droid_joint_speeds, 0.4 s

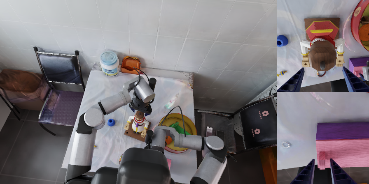R joints -71 -49 76 -118 -80 80 4, 210 -97 93, -16 2 -99, -17 -99 0, 29. L joints -108 29 -78 -56 103 92 50, 438 13 276, 0 0 -100, -24 -97 0, 69. Camera 28 0 1264, 49 3 -87, 11 -99 2

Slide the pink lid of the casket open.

[0.02, 0.01, 0.02, 0.01, 0.04, -0.02, 0.00, 1.00, 0.00, -0.01, 0.00, 0.01, 0.00, 0.00, 0.00, 0.32]
